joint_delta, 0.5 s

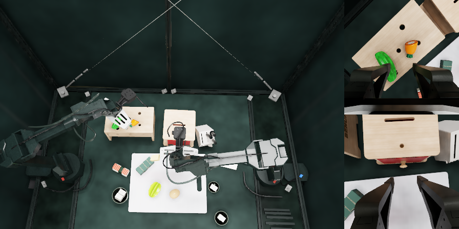R joints 4 16 -4 -34 86 101, 73 -43 139, 58 -2 -82, -3 -100 0, 37. L joints 33 -18 20 4 74 -17, 175 199 204, 20 -18 -96, -67 -74 0, 41. Camera -293 -18 1300, 41 1 -91, 2 -100 0

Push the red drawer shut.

R500499497500501499501 L500500500500500500501
